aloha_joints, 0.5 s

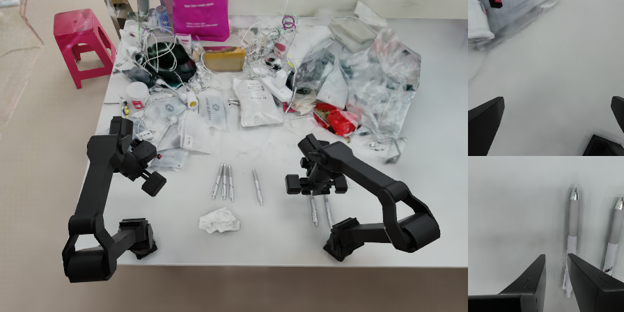R joints -24 74 44 -62 0 23, 165 -232 65, -3 -1 -100, 3 -100 1, 18. L joints 62 60 54 -75 7 39, 177 302 147, 16 -10 -98, -58 -82 -1, 86. Camera -194 35 913, 51 -1 -86, 1 -100 1
[1.076, 1.052, 0.939, -1.301, 0.118, 0.677, 1.00, -0.414, 1.296, 0.771, -1.077, -0.005, 0.405, 0.20]

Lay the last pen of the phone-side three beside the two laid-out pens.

[1.076, 1.052, 0.939, -1.301, 0.118, 0.677, 1.00, -0.082, 1.739, 1.158, -1.017, -0.007, 0.642, 0.22]
